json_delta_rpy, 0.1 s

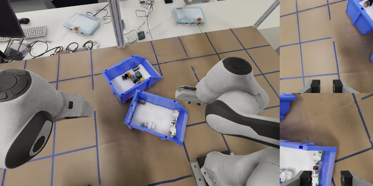R 304 -284 230, 0 3 -100, -37 -93 -3, 37. L 331 247 328, 10 15 -98, -14 -98 -17, 17. Camera 152 9 799, 40 -9 -91, -21 -98 0

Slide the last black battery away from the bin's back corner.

{"right": {"position": {"x": 1.9, "y": -9.4, "z": 11.1}, "rotation": {"roll": -0.3, "pitch": 0.0, "yaw": 1.1}}, "left": {"position": {"x": 0.2, "y": -14.8, "z": -7.2}, "rotation": {"roll": 1.3, "pitch": -0.4, "yaw": -1.6}, "grip": 0.24}}
